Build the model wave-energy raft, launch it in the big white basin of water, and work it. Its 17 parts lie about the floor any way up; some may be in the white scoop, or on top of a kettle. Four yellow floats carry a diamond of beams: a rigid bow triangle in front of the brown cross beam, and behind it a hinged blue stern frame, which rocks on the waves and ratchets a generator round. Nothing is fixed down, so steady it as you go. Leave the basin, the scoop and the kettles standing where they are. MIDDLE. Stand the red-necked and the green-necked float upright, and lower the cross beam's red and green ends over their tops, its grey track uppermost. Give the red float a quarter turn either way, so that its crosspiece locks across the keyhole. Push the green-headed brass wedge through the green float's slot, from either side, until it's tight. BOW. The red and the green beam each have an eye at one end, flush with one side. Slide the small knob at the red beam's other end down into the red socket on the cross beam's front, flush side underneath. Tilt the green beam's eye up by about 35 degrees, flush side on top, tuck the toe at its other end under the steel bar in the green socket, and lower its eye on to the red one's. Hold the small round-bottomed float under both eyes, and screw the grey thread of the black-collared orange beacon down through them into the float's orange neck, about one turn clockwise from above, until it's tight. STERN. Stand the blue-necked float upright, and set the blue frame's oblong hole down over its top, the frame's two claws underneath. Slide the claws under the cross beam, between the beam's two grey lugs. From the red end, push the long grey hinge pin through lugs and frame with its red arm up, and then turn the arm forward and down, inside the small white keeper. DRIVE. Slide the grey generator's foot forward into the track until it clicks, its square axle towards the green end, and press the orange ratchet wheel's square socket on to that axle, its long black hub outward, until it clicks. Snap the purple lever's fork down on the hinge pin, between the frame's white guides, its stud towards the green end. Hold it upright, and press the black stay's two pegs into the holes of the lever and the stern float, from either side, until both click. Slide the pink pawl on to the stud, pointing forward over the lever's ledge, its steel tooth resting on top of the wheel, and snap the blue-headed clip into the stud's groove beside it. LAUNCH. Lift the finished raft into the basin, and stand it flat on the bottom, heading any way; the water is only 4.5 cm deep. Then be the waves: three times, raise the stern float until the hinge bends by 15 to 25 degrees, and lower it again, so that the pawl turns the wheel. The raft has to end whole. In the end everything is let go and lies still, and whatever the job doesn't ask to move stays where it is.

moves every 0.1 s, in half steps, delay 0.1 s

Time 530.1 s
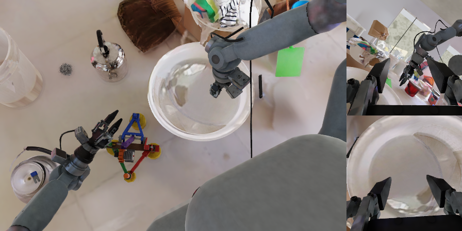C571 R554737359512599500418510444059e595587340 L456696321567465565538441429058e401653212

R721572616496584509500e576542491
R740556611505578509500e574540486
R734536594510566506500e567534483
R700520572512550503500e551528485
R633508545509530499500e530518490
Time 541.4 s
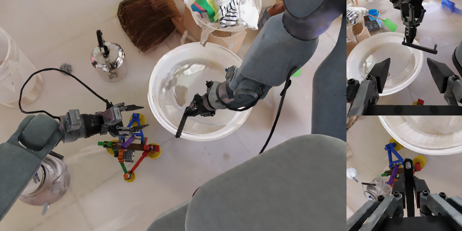C571 R510715324448585500579548462013e557559323 L479689317582549530529511405058e392615214

L488484508518504524500e501474486
L493490506511502515500e501486492
L499494502504502506500e501494496
hold
hold
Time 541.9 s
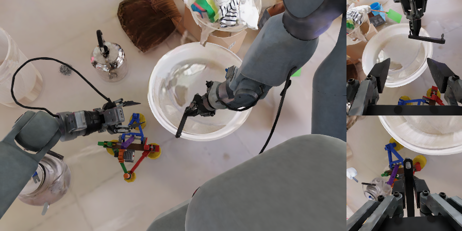C571 R510715324448585500579548462013e557559323 L477687319574557534523526406058e392610212

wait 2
L499504504501500503500e500500500
L496514511504500506500e501498509
L491526522510500513500e501494520
L487538534514500518500e502490529
L486542542519502523500e502488539
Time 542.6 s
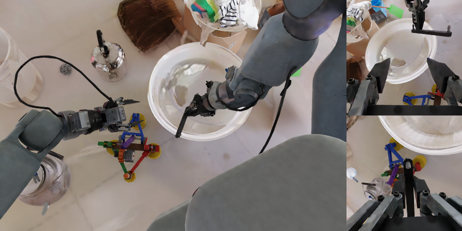C571 R510715324448585500579548462013e557559323 L475692323569561539521534408058e393609216

L486546548522506526500e503484548
L486546552528510528500e506482556
L490542554531512529500e509478559
L497536552534516528500e512476563
L507526548538524528500e517474567
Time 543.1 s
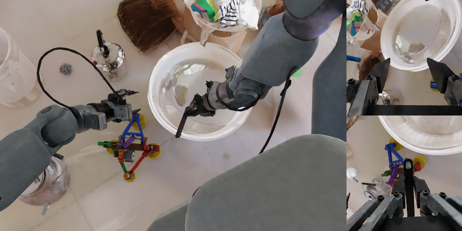C571 R510715324448585500579548462013e557559323 L472702338557565551501561421058e395604229

L517518539539530526500e521470568
L530512527538534523500e525468568
L541508512538538519500e528468567
L550506494535544516500e530468566
L553506475529546514500e534468563
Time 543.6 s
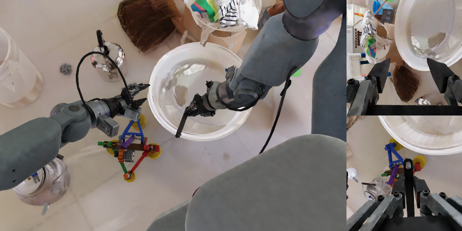C571 R510715324448585500579548462013e557559323 L482703344562556554466582454058e401597246

L554504461524548509500e537468560
L549506446519548505500e537470553
L542508437515548506500e537472549
L531510431511544504500e535474542
L523508430506540502500e533476537
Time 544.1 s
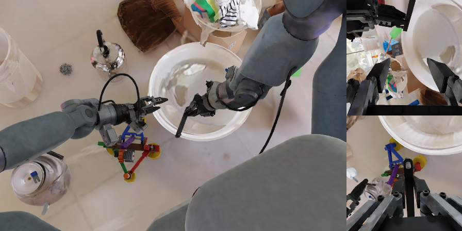C571 R510715324448585500579548462013e557559323 L494703331578552535450585486058e409590258

L514508432501534503500e529480531
L507504445502526501500e525484525
L503504458500520500500e519488518
L499506474499512502500e511494511
L497502490e505496504
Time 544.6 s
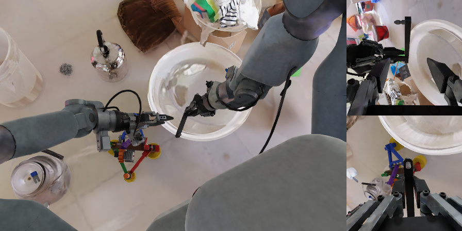C571 R510715324448585500579548462013e557559323 L498705317584552515447585502058e415586265

hold
hold
hold
hold
L510504502498500499487
L522510504500500500487
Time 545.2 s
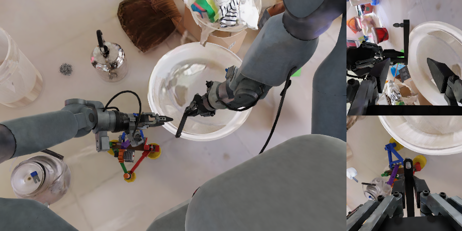C571 R510715324448585500579548462013e557559323 L498705316584552515447585502057e416586266

L524512505499502502490
L522510504500502500483
L521510506500500500485
L519512507500500500490
L516506504
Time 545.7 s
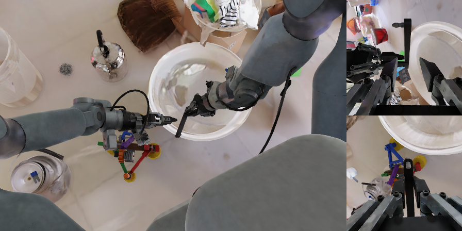C571 R510715324448585500579548462013e557559323 L504707317584553514447585503033e418588269

L511506504500500500494
L513508505499498502495
L514508503
L514506501
L513506501
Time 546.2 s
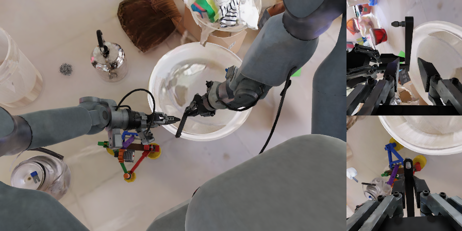C571 R510715324448585500579548462013e557559323 L506709318583553514446584502029e419589271

L512506503
L507504503
L507506503
L507506503
L510506502
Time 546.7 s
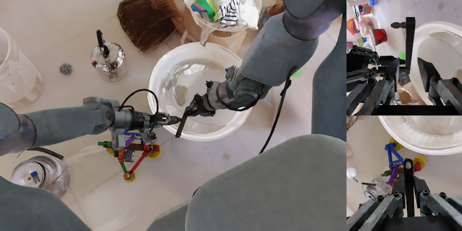C571 R510715324448585500579548462013e557559323 L509710318583553514446584502029e420590272

L509506504e492514499
L510506502e492516499
L507504503
L507504503
L509506504
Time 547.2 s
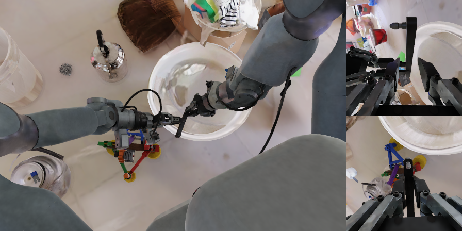C571 R510715324448585500579548462013e557559323 L511711319584553514446584502029e420592273

L510506502
L506504502
L504502501500500500471
L501502503500500500471e493508497
L501502503500500500482e493508495
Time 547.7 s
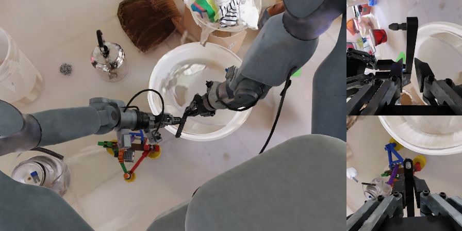C571 R510715324448585500579548462013e557559323 L512712319583553514446584502010e420593273

L501500503501500498491
L499500502500500500491
L499500502500500500491
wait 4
R500500500500500500514
R500500500500500500511
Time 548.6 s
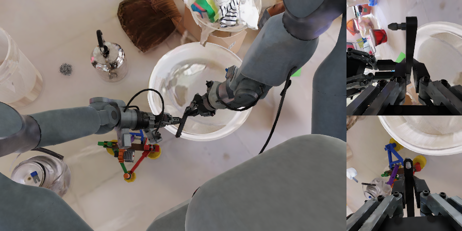C571 R510715325448585500579548462014e557559323 L512712319584553513446584502010e419594273

R500500500500500500509
hold
hold
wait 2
R519470501
R539440500
